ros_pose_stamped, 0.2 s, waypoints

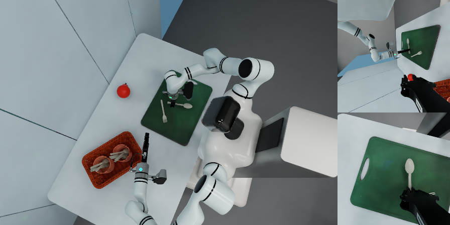R 279 -170 45, -5 -2 -100, -22 98 0, 9. L 312 110 259, 33 -90 -30, 7 34 -94, 28. Camera 138 242 1312, 11 -26 -96, -92 -39 0
right_pose: {position: {x: 0.2793, y: -0.1702, z: 0.0448}, orientation: {x: 0.109, y: -0.994, z: 0.005, w: 0.028}}
right_gripper: {position: 0.0089}
left_pose: {position: {x: 0.3116, y: 0.1099, z: 0.2591}, orientation: {x: -0.069, y: 0.802, z: -0.572, w: 0.155}}
left_gripper: {position: 0.0276}

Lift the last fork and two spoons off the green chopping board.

right_pose: {position: {x: 0.2990, y: -0.1470, z: 0.0446}, orientation: {x: 0.036, y: -0.999, z: -0.002, w: 0.028}}
right_gripper: {position: 0.0000}
left_pose: {position: {x: 0.3116, y: 0.1098, z: 0.2590}, orientation: {x: -0.069, y: 0.802, z: -0.572, w: 0.155}}
left_gripper: {position: 0.0283}
